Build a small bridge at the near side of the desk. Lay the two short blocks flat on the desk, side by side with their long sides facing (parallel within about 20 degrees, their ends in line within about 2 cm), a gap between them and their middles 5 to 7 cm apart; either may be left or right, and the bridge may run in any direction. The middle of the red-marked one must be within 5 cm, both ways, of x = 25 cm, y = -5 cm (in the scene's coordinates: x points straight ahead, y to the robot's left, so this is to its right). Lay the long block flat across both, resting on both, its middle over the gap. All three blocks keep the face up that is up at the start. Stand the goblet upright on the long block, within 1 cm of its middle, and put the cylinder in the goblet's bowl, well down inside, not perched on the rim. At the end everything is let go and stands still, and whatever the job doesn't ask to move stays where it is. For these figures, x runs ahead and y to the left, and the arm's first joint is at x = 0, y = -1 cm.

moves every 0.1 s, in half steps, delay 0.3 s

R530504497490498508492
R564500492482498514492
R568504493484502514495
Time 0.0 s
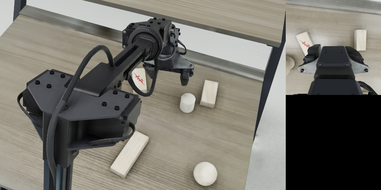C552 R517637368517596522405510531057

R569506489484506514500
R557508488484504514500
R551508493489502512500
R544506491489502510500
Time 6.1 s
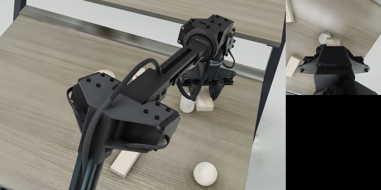C552 R531635354498600498400498493029

R472500447502464499490
R472502449502464501490
R472504449502466501490
R472508449502466499490
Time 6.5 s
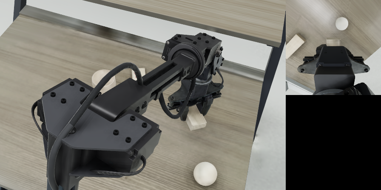C552 R524635343498600498406498466029

R472510449502466499490
R470512449502466501490
R472516447502466501490
R472518447502468499490
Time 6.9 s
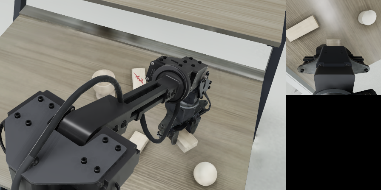C552 R518638333498600498418497443029

R473518452501472498490
R479514461500480500490
R485512469502484499490
R488510474502488499490
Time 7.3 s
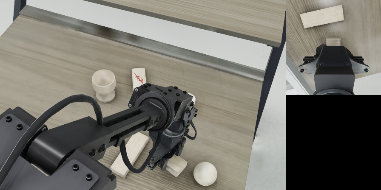C552 R512642323498600498435497424029

R489510479500492500490
R492508483500492500490
R497504489
R498504491
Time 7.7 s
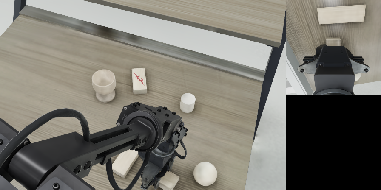C552 R509645317498600498444497417029

R498506491
R496504493
R499506496
R501510498
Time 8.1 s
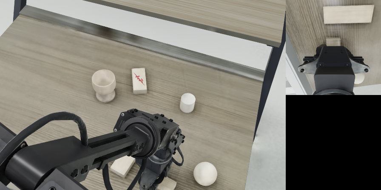C552 R508646315498600498446497416029

R501510498
R501506498
hold
hold
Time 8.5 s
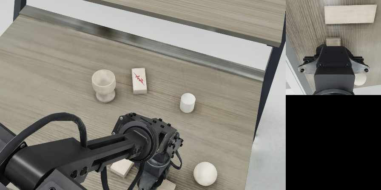C552 R508647315499600499446498416029

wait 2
R499498498500500500521
R499496498500500500521
R500480500500502500517
R501466504
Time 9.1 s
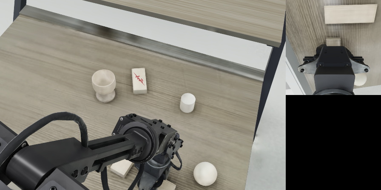C552 R508648315499600499446499416030

R499464527501510498500
R497468553503520497500
R494476569502522499500
R489482576501524498500
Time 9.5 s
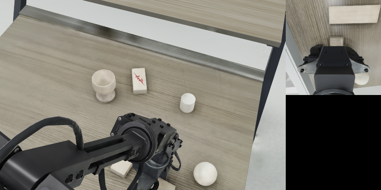C552 R507645314497600497445496417048

R489492559498518499500
R488496561498518499500
R491494568498528499500
R491496551498516499500
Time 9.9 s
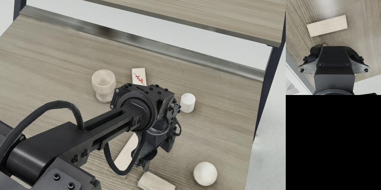C552 R507640326499600500430499429048

R489500551498518499500
R488498563498530499500
R489498549500516500500
R487502548500516500500
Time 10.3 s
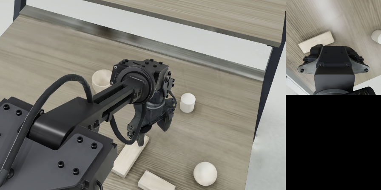C552 R506639337499600500418499442048

R490498563499528498500
R489500549498518499500
R487504548498516499500
R488502561498526499500
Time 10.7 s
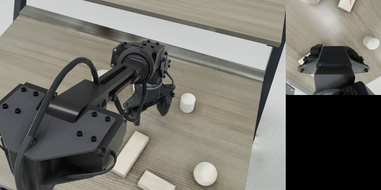C552 R505639348499600501409499460048

R490502553499518498500
R487506550499514498500
R488506553498520499500
R488506553498518499500
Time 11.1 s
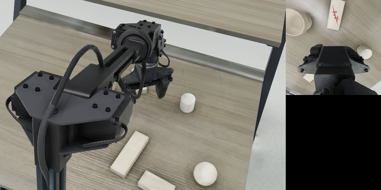C552 R504639359499600501403499475048

R489506541498512499500
R489506532499508498500
R489504526499506498500
R490504522499504498500
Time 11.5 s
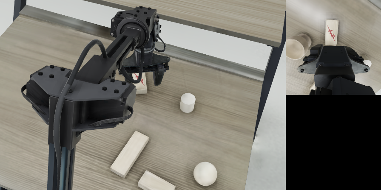C552 R503640368498600501401499489048

R493504513
R495502511
R495502513
R495502513
